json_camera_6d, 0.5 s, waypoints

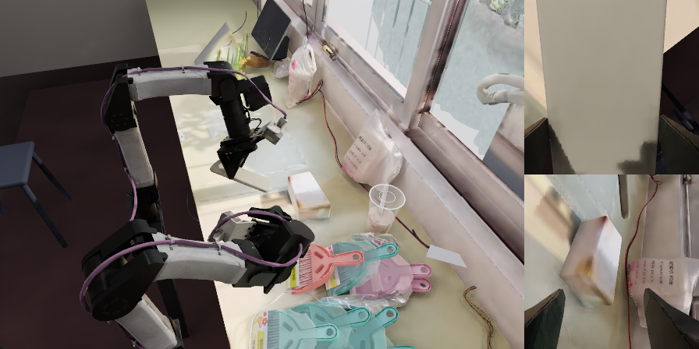R 21 104 957, -21 -50 84, 38 -83 -41, 55. L -66 -15 1062, 26 91 31, -24 37 -90, 72. Camera 903, -1 -73 -68
{"right": {"position": [0.021, 0.104, 0.957], "rotation": [-0.901, -0.229, -0.368, 0.377, -0.833, -0.405], "gripper": 0.055}, "left": {"position": [-0.066, -0.015, 1.062], "rotation": [0.935, -0.161, -0.316, -0.239, 0.371, -0.897], "gripper": 0.072}}

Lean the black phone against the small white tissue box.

{"right": {"position": [0.014, 0.101, 0.968], "rotation": [-0.900, -0.149, -0.410, 0.328, -0.851, -0.410], "gripper": 0.050}, "left": {"position": [-0.061, 0.007, 1.048], "rotation": [0.906, -0.152, -0.395, -0.333, 0.320, -0.887], "gripper": 0.031}}
